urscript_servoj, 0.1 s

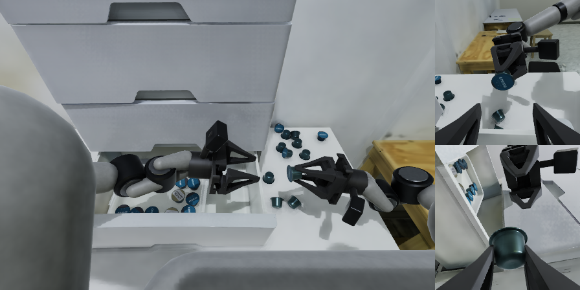R joints 15 73 -4 -122 -44 -61 19, 358 -126 191, 17 98 2, 21 -5 98, 28. L joints -47 66 -81 -118 41 -27 -31, 348 -16 224, 2 -99 -14, -100 -2 -3, 51. Torso joints 580. Base. Camera 64 61 589, 70 0 -72, 0 -100 0
servoj([0.2558, 1.2742, -0.0660, -2.1266, -0.7671, -1.0606, 0.3261]) # right
rq_move(175) # right
servoj([-0.8159, 1.1489, -1.4215, -2.0550, 0.7177, -0.4790, -0.5490]) # left
rq_move(110) # left
set_torso([0.580])
set_base([0.000, 0.000, 0.0000])

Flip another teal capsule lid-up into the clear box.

servoj([0.3379, 1.1950, 0.0117, -2.1266, -0.7135, -1.1247, 0.3133]) # right
rq_move(182) # right
servoj([-0.7335, 1.1023, -1.3877, -2.0542, 0.7173, -0.4999, -0.5491]) # left
rq_move(108) # left
set_base([0.000, 0.000, -0.0003])
